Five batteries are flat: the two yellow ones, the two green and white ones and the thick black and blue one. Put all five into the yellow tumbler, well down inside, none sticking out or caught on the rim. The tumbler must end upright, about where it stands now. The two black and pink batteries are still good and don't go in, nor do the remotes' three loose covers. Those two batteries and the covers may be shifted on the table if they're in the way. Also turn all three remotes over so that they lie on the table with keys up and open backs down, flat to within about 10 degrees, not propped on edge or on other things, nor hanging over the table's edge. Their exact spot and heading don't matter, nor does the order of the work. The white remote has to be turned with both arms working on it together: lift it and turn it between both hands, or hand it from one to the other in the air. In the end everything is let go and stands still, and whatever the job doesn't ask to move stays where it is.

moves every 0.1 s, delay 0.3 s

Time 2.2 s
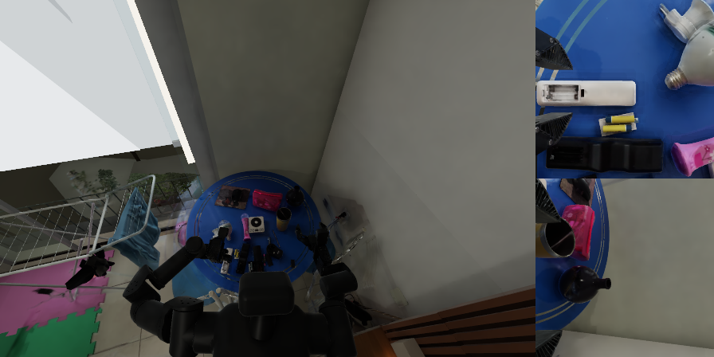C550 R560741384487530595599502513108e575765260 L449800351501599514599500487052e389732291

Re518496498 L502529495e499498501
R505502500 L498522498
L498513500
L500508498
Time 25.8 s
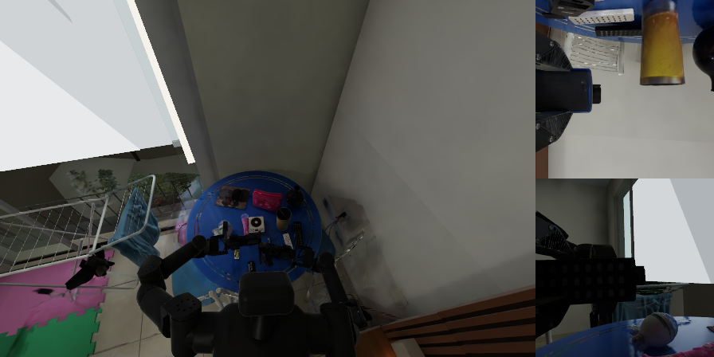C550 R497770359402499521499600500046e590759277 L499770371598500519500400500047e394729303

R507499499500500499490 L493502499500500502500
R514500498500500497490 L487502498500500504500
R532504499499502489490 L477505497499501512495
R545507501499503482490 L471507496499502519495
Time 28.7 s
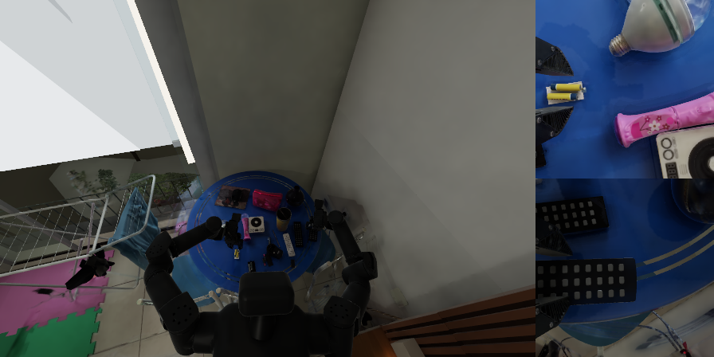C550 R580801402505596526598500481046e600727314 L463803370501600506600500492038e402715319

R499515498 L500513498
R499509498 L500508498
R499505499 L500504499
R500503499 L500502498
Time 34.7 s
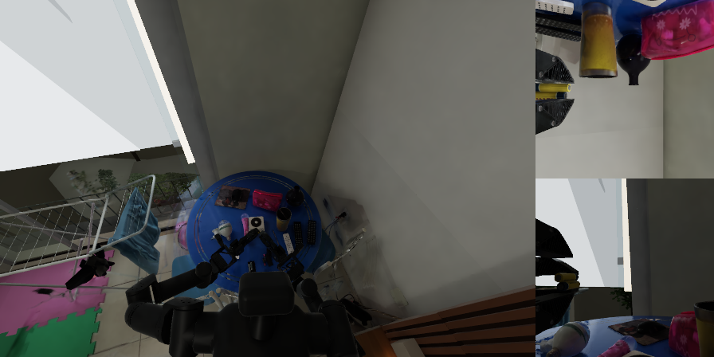C550 R499764375435500576500600500032e582763251 L495765380572500569500400500019e387733285

R500501500500500499481
R500501500500500500481
hold
L500500500500500500522
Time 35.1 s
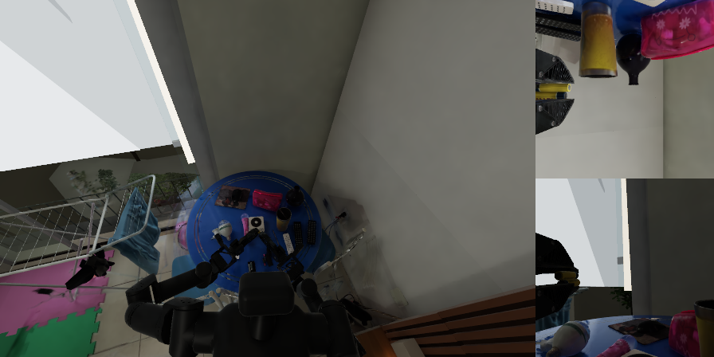C550 R499765375435500576500600500020e582763251 L495765380572500569500400500020e387733285

L499500500500500500522
L499500500500500500519
L499500500500500500508
R503498502499499497490 L496501496499500501500
R506496504499498495490e514496510 L493501492499500502500
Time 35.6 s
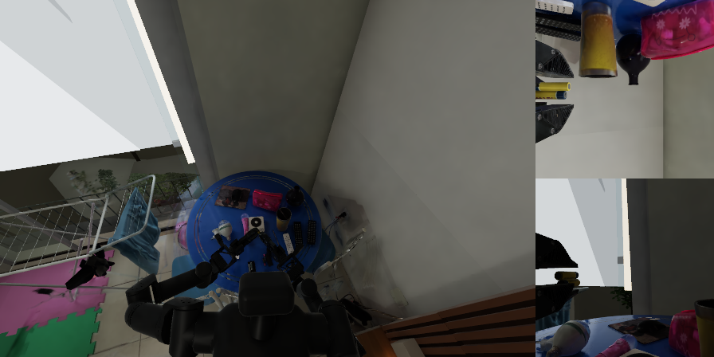C550 R499765375435500576500600500020e583763251 L495765380572500569500400500035e387733285

R512489510499496489490e524493522 L489505485496502509500
R517488514497493482490 L486508480493504514500
R522482519497490476490 L487510477491507520500
R526481524496489471490 L490514476489509526500
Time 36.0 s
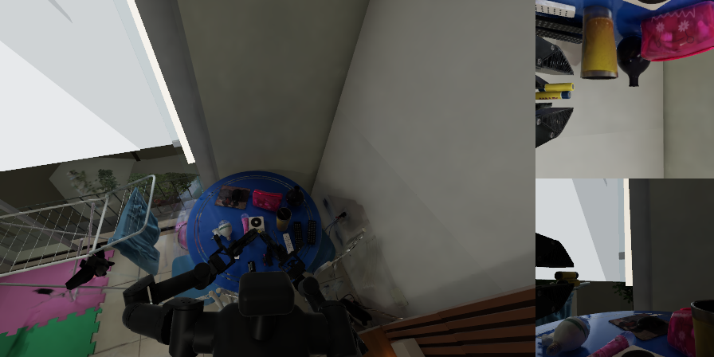C550 R500765376433506574506600497020e587761255 L493766378572504569504400502040e385730284

R527480528497488469490 L493514478489509528500
R527482530497488469490 L496514480489509528500
R526486531496488469490e506461573 L499515481488510528500
R525488532496488469490e496457571 L500515483488510527500
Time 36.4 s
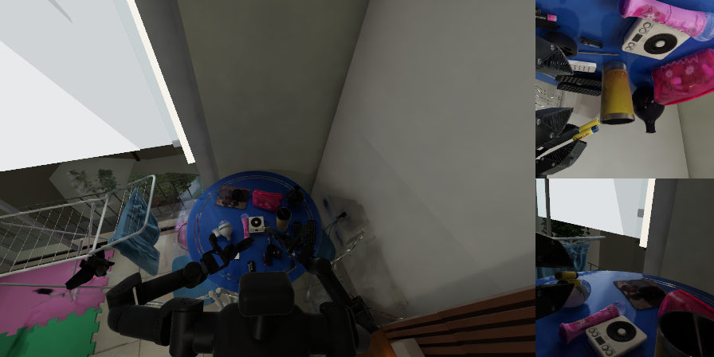C550 R508762382430538561542590492020e599754275 L487774367571540557538409517040e379719282

R524489532496488470490 L501515484489510527496
R523490532495487470490 L501519485489509528500e526525534
R523492532495487469490 L502522487488509527500e535528539
R522492532495488469490 L503523489488509527500
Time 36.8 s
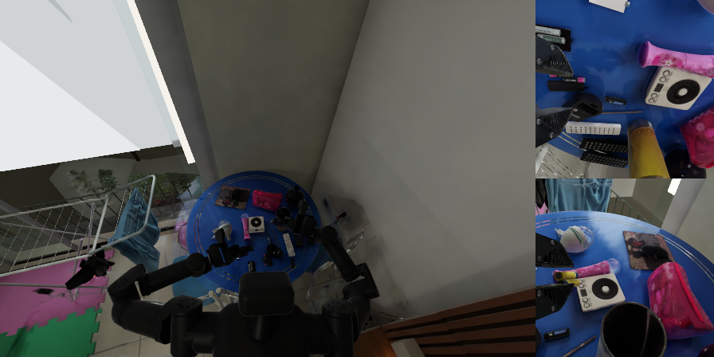C550 R520761392447572544579561496020e601737303 L485784358552578536575438525040e382719289

R518495528496489473490 L501521493489508525500
R515496525496491476490e458442533 L503520494490508521500
R511498518497494483490e468453521 L500514499494505514500e525494529
R510496513499497488490 L501509500496503509500e515487522
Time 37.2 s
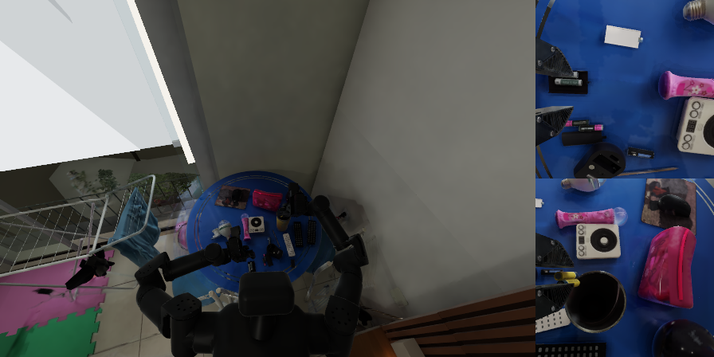C550 R529760404477593529597522509020e589716326 L484794351518597515596480521037e395728304

R506499506500499494490 L497503503499501505500
hold
hold
hold
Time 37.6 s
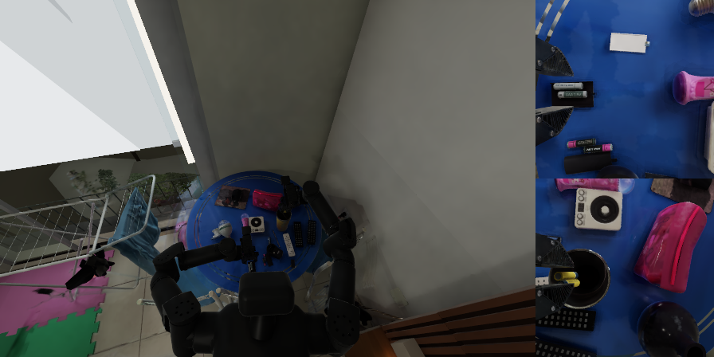C550 R534760410495597524599501516020e576700334 L485799350500600505599499515037e405728315

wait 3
R500504500 L500506500
R499509501 L499511500500499500500
R499521503 L498521499500498501500
R498530504e494502501 L499528498500497501500e503497504
R498535504e491502501 L500526496e503494507
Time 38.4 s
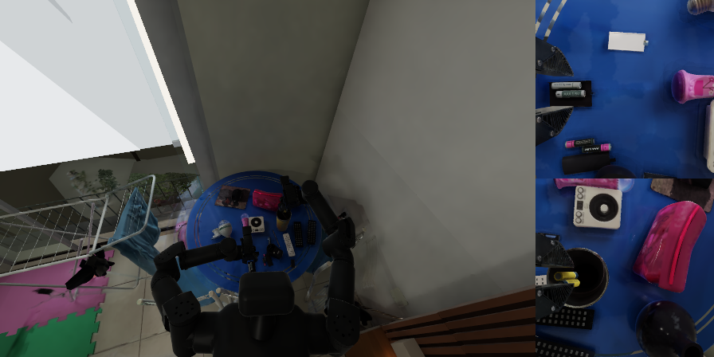C550 R534760410496597525599500517019e575700335 L485800350500600505599499516037e406728316

R502534507 L497519500
R500528506 L499511501
R499525504 L500506500
R499517502 L501504499e501491506
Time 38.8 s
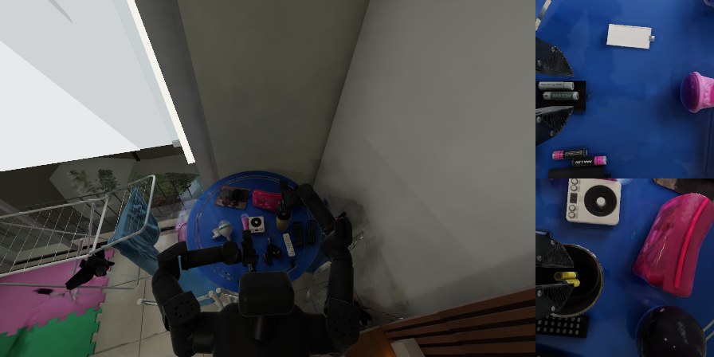C550 R533772413495597525598500517019e573702335 L484810350499600505598500519037e407728316

R500510500 L500503499e501489508
R500505500499500500514 L499499502500501501484
R500502500499500500508 L501499500500501500484
R500499500500500500506 L501500500500500500488
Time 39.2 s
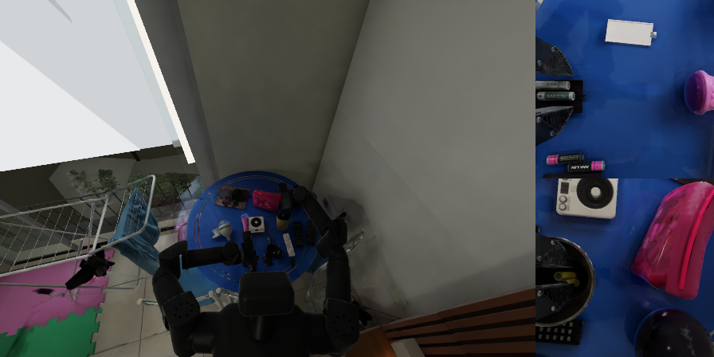C550 R532780415496597524599500517019e569703335 L484813349499600505598500519037e407727317

L500501500500500500495e500492505
L500502500e501490506
L499502500
R500493498 L500502499
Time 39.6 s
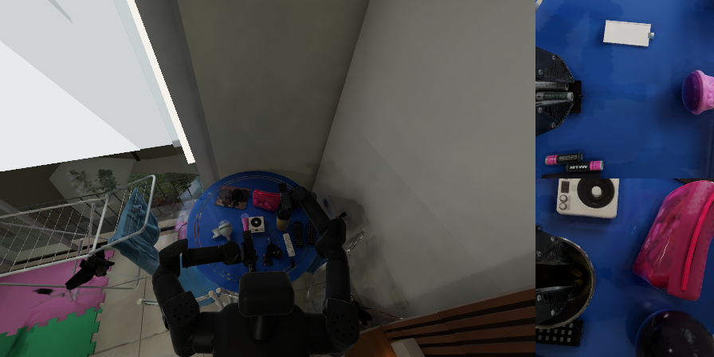C550 R532781415496597524598500518026e569703335 L484812350499600505598500519022e407725319

R500486496e510493499 L500502499
R499473490501502505500e534499493 L500502499500500500479
R503464485503504509500 L500501499500500500479e501490506
R498468475505507519508 L499502499500500500481e501488507
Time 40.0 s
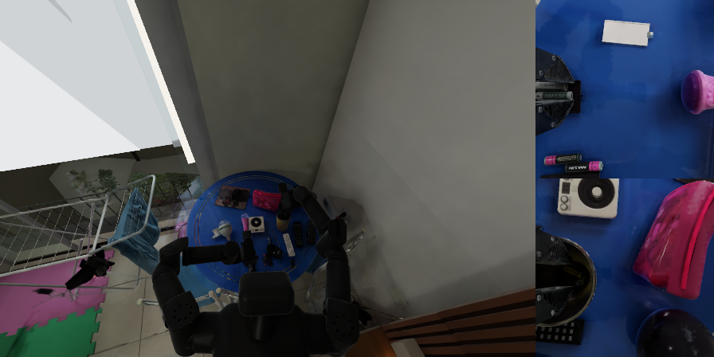C550 R532779414495597523599501517026e571703335 L484813350499600505598500518022e408723320

R493475465506510526508 L499501499500500500481
R491485457507511530511 L499495499500500500481
R488492454507512532507 L499489499500500499490
R487499450506512533509 L502476503503498493490
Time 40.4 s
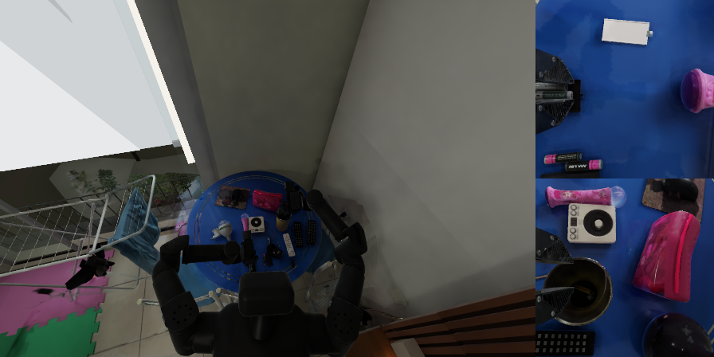C550 R530765407478593530597521509030e591707326 L485812350499600506598500518019e408720321

R487502449506512533506e544526422 L503466508506496488490
R487506448506512531508e533518424 L504461512510494480490
R484509448505512532506 L506460515513493474490
R480514449504512532505 L504463517513491472490
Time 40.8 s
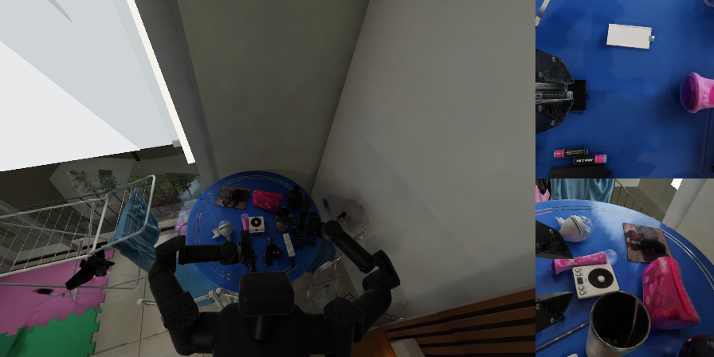C550 R524759391444568548576565498040e616720301 L484807350505600508598494520019e403718318

R477518451504512532500 L505466518513491471490
R474520460503510530500 L504469520514491471490
R474523469501509527500 L504470520514491471490
R482518484501507519500 L505472520513491470490
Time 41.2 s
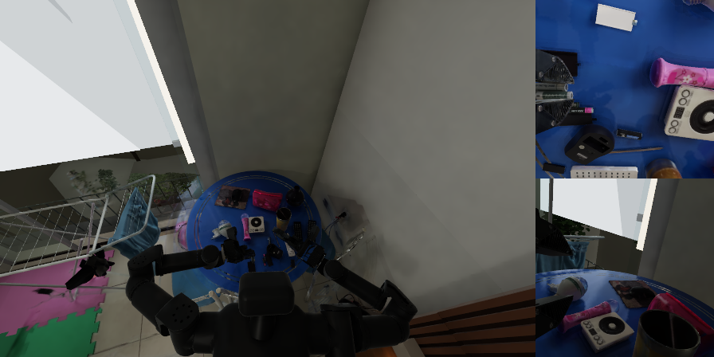C550 R517758374431528566536593498047e624727275 L487791357539588528585454525019e388713304

R487515492499504511500 L506472522513491470490
R495506499500502505500 L505475523513490471490
R497502499e495506495 L505476525513490471490
Re497503496 L507482521511492474490
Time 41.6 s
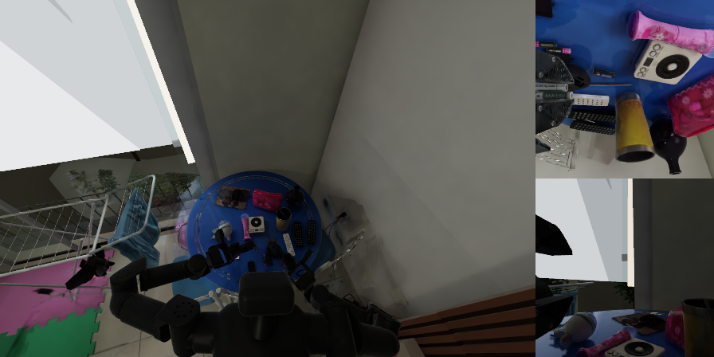C550 R509764365434502575503600500048e616741263 L490777366567554550552417519019e380713292

L507485520510493478490e514530504
L506490515507495485490e512525502
L503495510504496490490
L501496506502498495490
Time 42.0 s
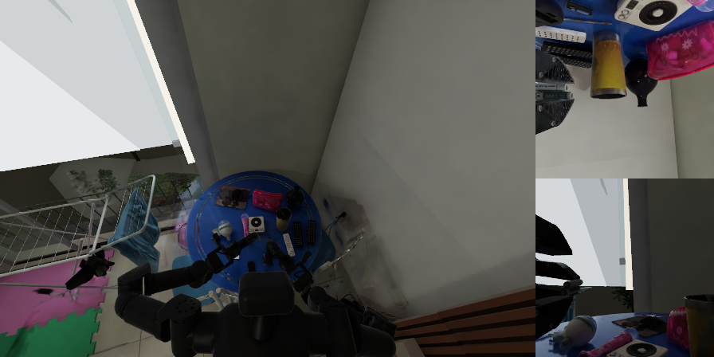C550 R508765364434499576500600500048e613744262 L493767376574513566513401506019e382719291

L500499503
L499498502
L499497502
L500497502
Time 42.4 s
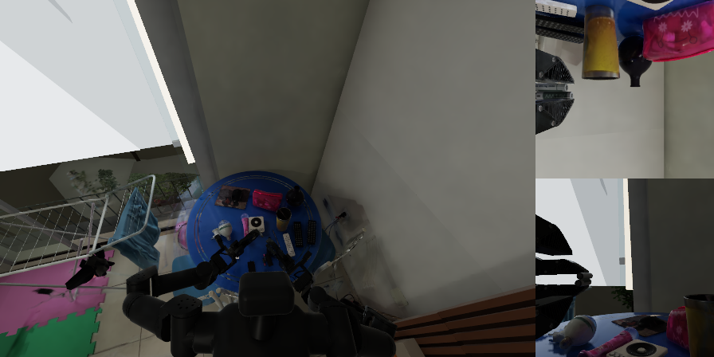C550 R508765364434500576500600500048e613744262 L495766379572501569501400501019e386726292

L500497502
L500497501
hold
hold
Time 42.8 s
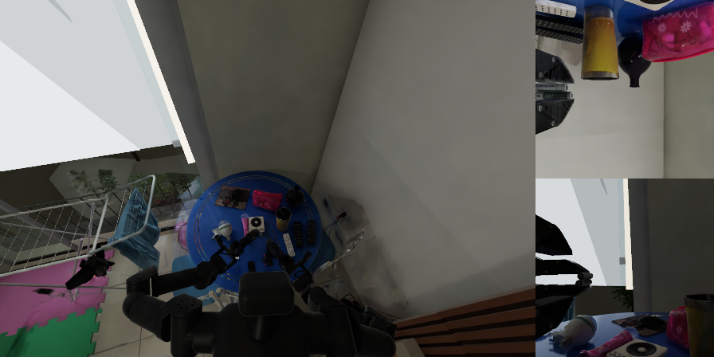C550 R508765364434500575500600500048e613744262 L495766379572501569501400501019e386726292

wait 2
R497500504
R493500508
R487498517
R482498522
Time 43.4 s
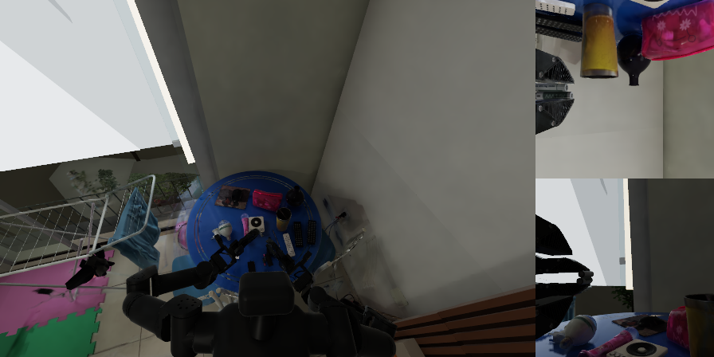C550 R507765365434500575500600500048e613745262 L495765379572501569500400501019e386726292

R483496521
R486496517
R490498511
R494499506
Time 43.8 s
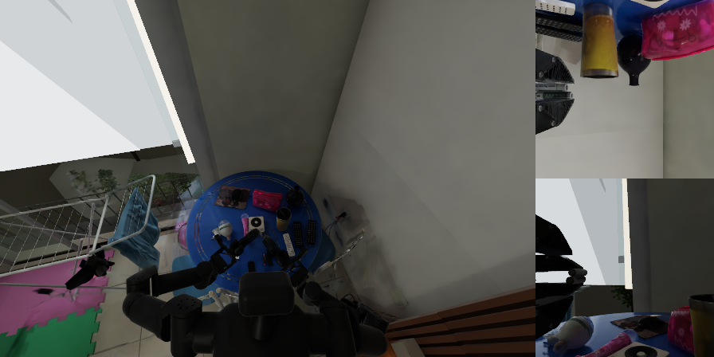C550 R502765371435500576500600500048e608749266 L495765379572501569500400501019e386726292

R497500503500500500460
R499499501500500500460
R499499501500500500462
R499500500500500500480
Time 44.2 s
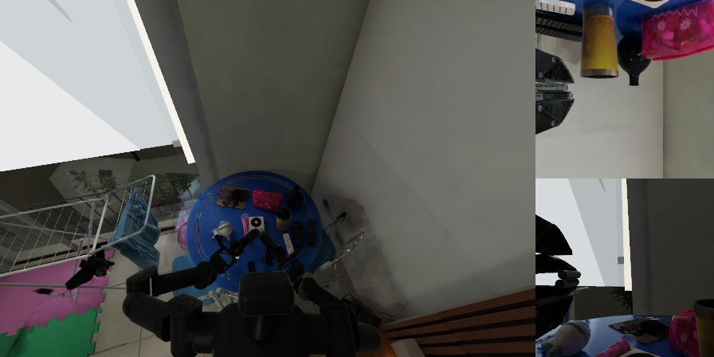C550 R499765375435500576500600500043e604752269 L495765379572501569500400501019e386726292

R500500500500500500481
R500500500500500500481
L500500500501500500523
L500500500501500500523
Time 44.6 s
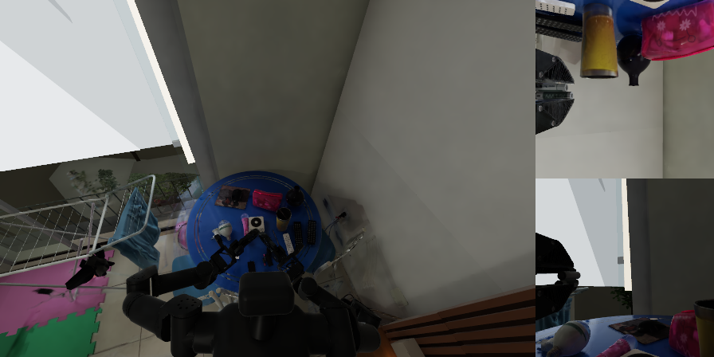C550 R499765375435500576500600500020e604752269 L494765379572501569500400501019e386726292

L500501500500500500519
L499502500500500500508
R503498502499499498490 L493501496500500502500
R506496504499498496490 L489501491500500504500
R513489510499496489490 L478500483500501512506
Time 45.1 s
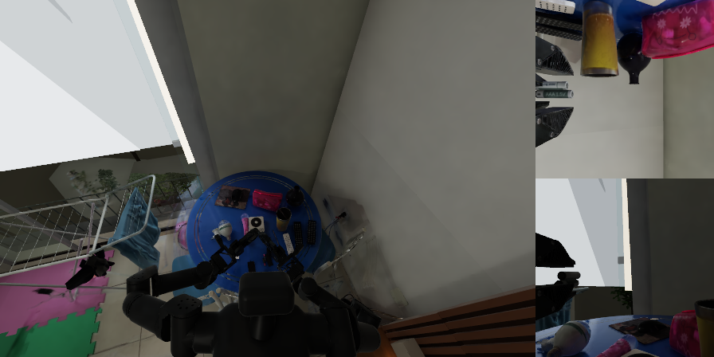C550 R499765375435500576500600500020e604752270 L495765379572500569500400500039e385725291

R517487515497493482490 L470500477501503519506
R522480521497490476490 L461496478502504527512
R525479524497489471490 L459495477502505533510
R527477529498489470490 L457490479504505535514
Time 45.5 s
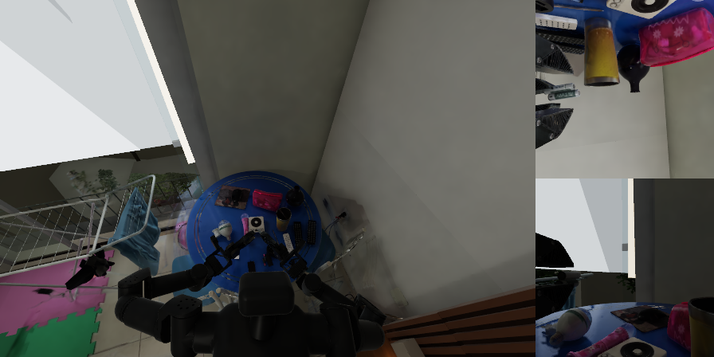C550 R501765376431512572512599495020e609747274 L488766374572509568513401500043e381719286

R526480530497488470490 L457489481504505535510
R527483532496488470490 L457488483504505535513
R526485533496488470490e480474554 L457488483505505536509
R524487533496488470490e471473556 L457488483505505536508
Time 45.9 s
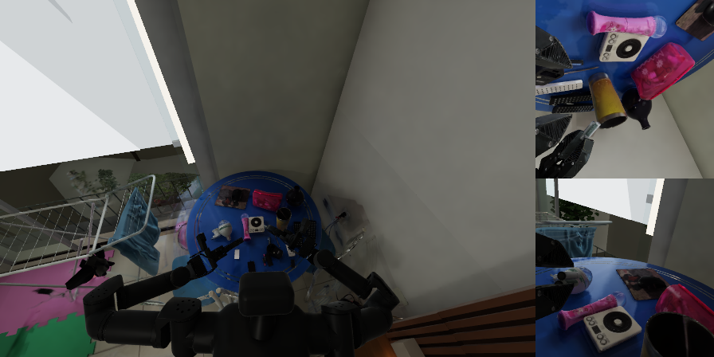C550 R511762384433548556553584492020e615733289 L470766364564543564559419496056e373701272

R522487533496488471490 L458489483504505535505
R521490532496488470490 L462489485503505532500e503477486
R521492532495488470490 L466490487503505529500e503481492
R517495528495489473490 L477495489502504521500
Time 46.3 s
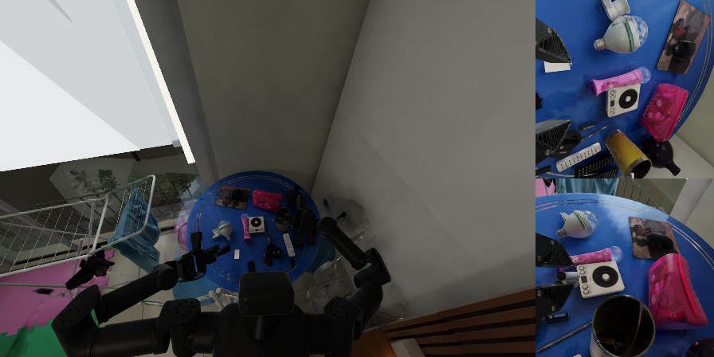C550 R522760394453579539586551499020e607721311 L451764356537569562591462488067e372688260

R515496526496491476490 L487497493501503512500
R510498518497494484490 L494498497501501505500
R506497512499497490490 L498499500
R504499505499499495490e489485504 L501500499
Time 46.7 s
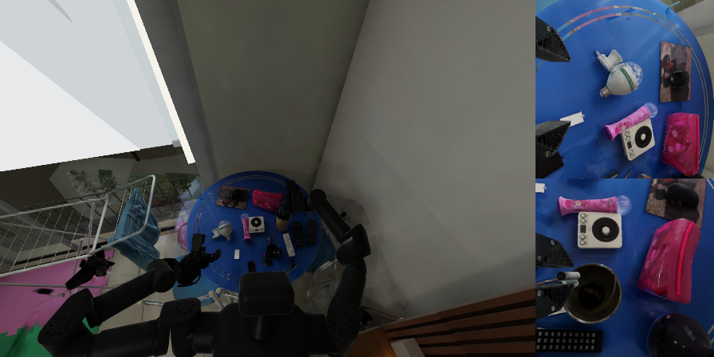C550 R531760405485595526598512513020e589705329 L439761351514577563598497482069e373682256

Re498490501
R502499502
hold
hold
